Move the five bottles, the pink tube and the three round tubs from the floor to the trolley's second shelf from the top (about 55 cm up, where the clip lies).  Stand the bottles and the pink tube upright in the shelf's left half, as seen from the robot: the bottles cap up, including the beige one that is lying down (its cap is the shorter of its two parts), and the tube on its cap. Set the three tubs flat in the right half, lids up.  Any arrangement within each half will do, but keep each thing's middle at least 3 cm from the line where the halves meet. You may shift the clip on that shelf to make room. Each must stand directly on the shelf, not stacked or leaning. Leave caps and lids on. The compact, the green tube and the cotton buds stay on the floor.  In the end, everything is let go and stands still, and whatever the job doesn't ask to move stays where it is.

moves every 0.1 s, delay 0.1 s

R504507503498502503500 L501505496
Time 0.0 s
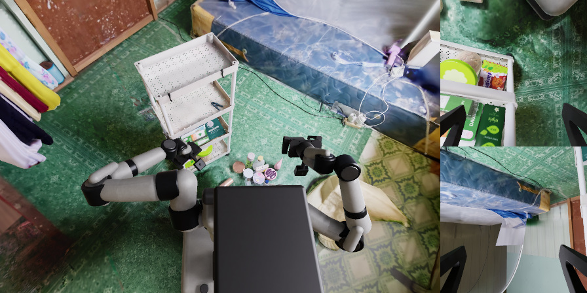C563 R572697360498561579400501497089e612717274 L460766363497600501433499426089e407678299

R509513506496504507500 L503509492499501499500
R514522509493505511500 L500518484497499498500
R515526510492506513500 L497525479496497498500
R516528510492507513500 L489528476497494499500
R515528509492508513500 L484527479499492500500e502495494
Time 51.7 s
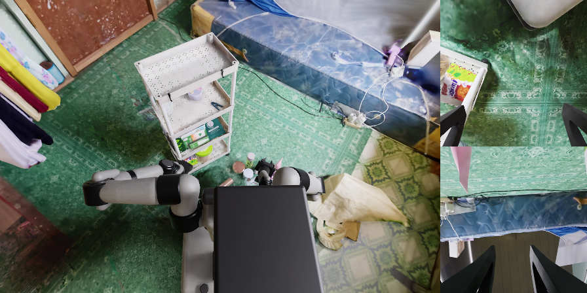C563 R571819390538547580412492547033e592728321 L450786348497600501446499416089e410674297

R520524497498512497500e488522493
R513521493498508498500e491518492
R509518492498506498500
R508514495498506498500
R507511499498506499500
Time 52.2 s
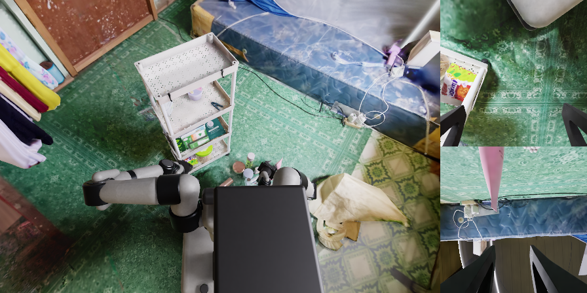C563 R580828389552546571421496561033e587736319 L450786348497600501446499416089e410674297

R506509500499505499500
R506508498499504499500
R504508496498503499500
R504507497499503500500
R505506499499503499500
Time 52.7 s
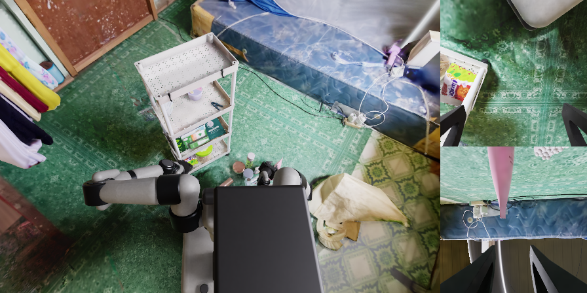C563 R582831390558546568425498566033e584739319 L450786348497600501446499416089e410674297

R505507498499503499500
R502506498
R501504498
R500503499
R500502499
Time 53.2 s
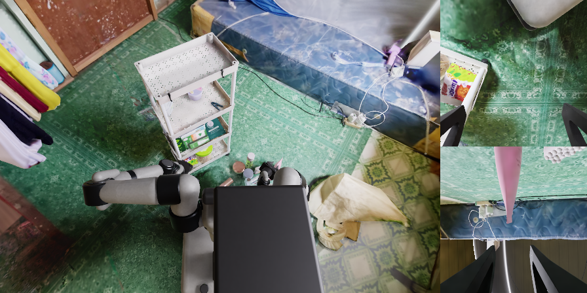C563 R584832389560546565427499568033e582740319 L450786348497600501446499416089e410674297

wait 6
Re506506488
Re511512476
R500500497
R505503492
R505499498
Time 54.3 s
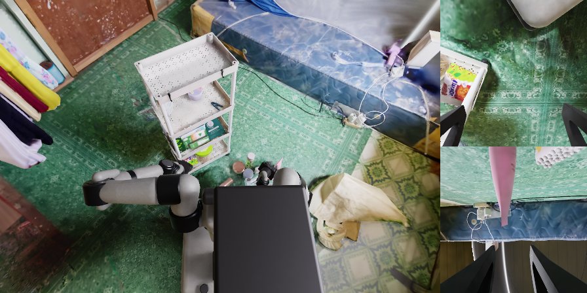C563 R583834389559547566426499568033e584743314 L450786348497600501446499416089e410674297

R503496504
R500497503
R498500501
hold
hold
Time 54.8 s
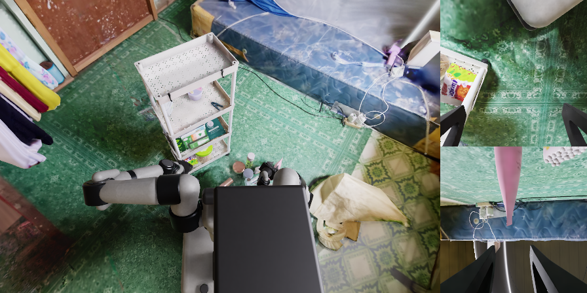C563 R584833389560546565427499569033e585743314 L450786348497600501446499416089e410674297

hold
hold
hold
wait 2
R505507506499499501500
R510514511499497502500
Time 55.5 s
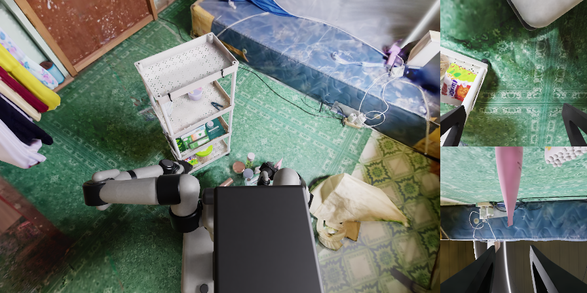C563 R585833390560546565427499568033e584744313 L450786348497600501446499416089e410674297

R514516513
R510515511
R502510507
R500507508500499501500
R502505509e485502512
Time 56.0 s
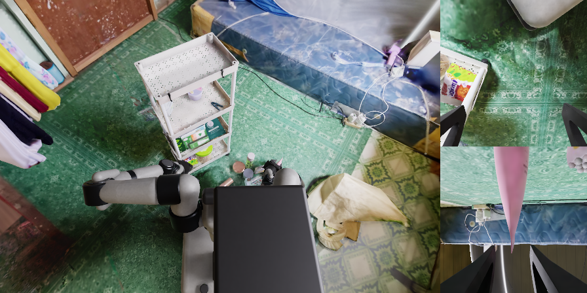C563 R591838396558547566425500566033e580746316 L450786348497600501446499416089e410674297

R503504510501499500500e485501513
R499500510
R498499509
R500500506
R503501505500500500500
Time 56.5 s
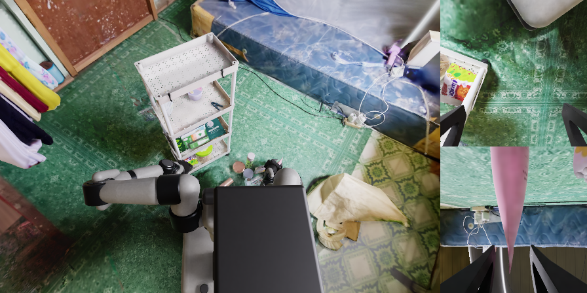C563 R593841398558547566425499566033e575747319 L450786348497600501446499416089e410674297

R503502504
R501501506501500500500
R499500505e488499510
R496501503e492498507
R496499504
